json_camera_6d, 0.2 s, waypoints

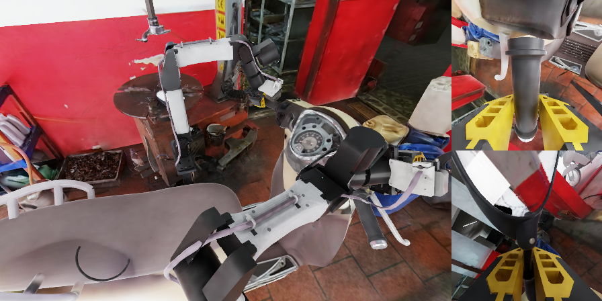R 402 31 456, 99 -9 10, 8 99 11, 10. L 160 -195 874, 45 61 65, -68 71 -18, 32. Camera 718, 0 -71 -70
{"right": {"position": [0.402, 0.031, 0.456], "rotation": [0.107, 0.099, -0.989, 0.076, 0.991, 0.108], "gripper": 0.010}, "left": {"position": [0.160, -0.195, 0.874], "rotation": [0.571, 0.361, -0.738, -0.684, 0.706, -0.184], "gripper": 0.032}}

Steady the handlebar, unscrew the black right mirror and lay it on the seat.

{"right": {"position": [0.409, 0.028, 0.462], "rotation": [0.292, 0.132, -0.947, 0.234, 0.950, 0.205], "gripper": 0.000}, "left": {"position": [0.160, -0.195, 0.874], "rotation": [0.572, 0.361, -0.737, -0.684, 0.706, -0.185], "gripper": 0.000}}
